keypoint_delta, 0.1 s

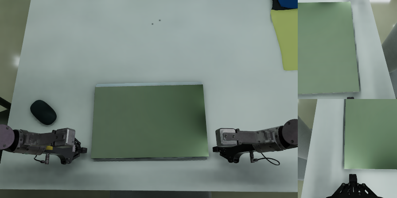R 172 826 132, -62 79 -1, -2 0 100, 0. L -231 827 130, 62 79 1, 1 0 -100, 0. Camera 864, -4 94 34, 100 4 0

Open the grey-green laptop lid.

R499505500 L501505500500501501500501501
